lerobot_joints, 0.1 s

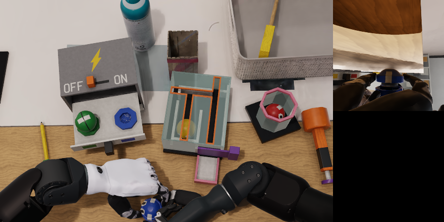R joints -53 -21 78 27 -123 11 -66, 327 85 13, 34 80 -49, -93 37 -3, 45, tips -17 88 169, -16 154 178, -33 104 137, -39 104 115, -53 104 115. L joints -41 43 -52 -3 10 -19 -35, 324 88 42, -66 -28 -70, 35 -94 4, 42, tips 42 103 149, 42 169 146, 50 117 106, 63 116 91, 86 113 82. Camera 192 -1 876, 38 6 -92, 2 -100 -6
{"right_j1.pos": -53.3, "right_j2.pos": -20.9, "right_j3.pos": 78.1, "right_j4.pos": 26.8, "right_j5.pos": -123.4, "right_j6.pos": 11.3, "right_j7.pos": -65.8, "right_grip.pos": 68, "right_thumb_x.pos": -16.8, "right_thumb_y.pos": 88.2, "right_thumb_z.pos": 168.8, "right_index_x.pos": -16.0, "right_index_y.pos": 153.6, "right_index_z.pos": 177.9, "right_middle_x.pos": -33.4, "right_middle_y.pos": 104.3, "right_middle_z.pos": 136.7, "right_ring_x.pos": -38.9, "right_ring_y.pos": 104.0, "right_ring_z.pos": 115.1, "right_little_x.pos": -53.4, "right_little_y.pos": 104.1, "right_little_z.pos": 114.7, "left_j1.pos": -40.8, "left_j2.pos": 42.5, "left_j3.pos": -52.1, "left_j4.pos": -2.7, "left_j5.pos": 10.0, "left_j6.pos": -18.9, "left_j7.pos": -34.5, "left_grip.pos": 71, "left_thumb_x.pos": 41.8, "left_thumb_y.pos": 102.8, "left_thumb_z.pos": 149.2, "left_index_x.pos": 42.0, "left_index_y.pos": 169.1, "left_index_z.pos": 145.9, "left_middle_x.pos": 50.0, "left_middle_y.pos": 116.7, "left_middle_z.pos": 106.5, "left_ring_x.pos": 62.7, "left_ring_y.pos": 115.9, "left_ring_z.pos": 91.4, "left_little_x.pos": 85.6, "left_little_y.pos": 113.5, "left_little_z.pos": 82.0}

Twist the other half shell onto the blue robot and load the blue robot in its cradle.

{"right_j1.pos": -53.3, "right_j2.pos": -20.9, "right_j3.pos": 78.1, "right_j4.pos": 26.8, "right_j5.pos": -123.4, "right_j6.pos": 11.3, "right_j7.pos": -65.8, "right_grip.pos": 42, "right_thumb_x.pos": -16.9, "right_thumb_y.pos": 87.8, "right_thumb_z.pos": 168.9, "right_index_x.pos": -16.0, "right_index_y.pos": 153.6, "right_index_z.pos": 177.9, "right_middle_x.pos": -33.4, "right_middle_y.pos": 104.3, "right_middle_z.pos": 136.7, "right_ring_x.pos": -38.9, "right_ring_y.pos": 104.0, "right_ring_z.pos": 115.1, "right_little_x.pos": -53.4, "right_little_y.pos": 104.1, "right_little_z.pos": 114.7, "left_j1.pos": -41.0, "left_j2.pos": 42.7, "left_j3.pos": -52.3, "left_j4.pos": -1.9, "left_j5.pos": 10.2, "left_j6.pos": -18.9, "left_j7.pos": -34.5, "left_grip.pos": 46, "left_thumb_x.pos": 41.7, "left_thumb_y.pos": 102.4, "left_thumb_z.pos": 149.3, "left_index_x.pos": 42.0, "left_index_y.pos": 168.8, "left_index_z.pos": 145.9, "left_middle_x.pos": 50.1, "left_middle_y.pos": 116.7, "left_middle_z.pos": 106.6, "left_ring_x.pos": 62.7, "left_ring_y.pos": 115.9, "left_ring_z.pos": 91.3, "left_little_x.pos": 85.6, "left_little_y.pos": 113.5, "left_little_z.pos": 82.0}
